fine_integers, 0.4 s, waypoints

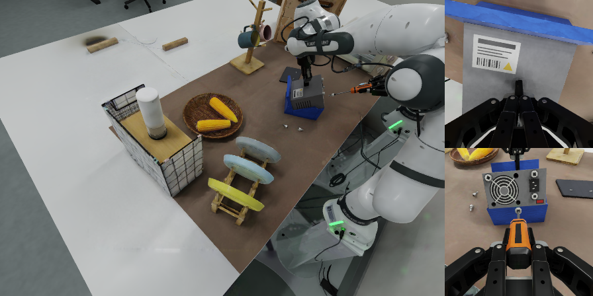R 272 -50 170, 74 44 -51, 48 -88 -6, 25. L 481 71 134, -35 -19 -92, 64 -76 -9, 0. Camera 254 958 743, 34 -44 -83, -72 -69 8
27172,-4985,16960,-24322,-5706,-13585,2492,48063,7103,13441,28325,10571,-6217,19

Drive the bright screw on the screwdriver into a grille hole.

28370,-3966,16769,-24415,-5407,-13580,27,47721,6964,12907,28313,10373,-6136,0
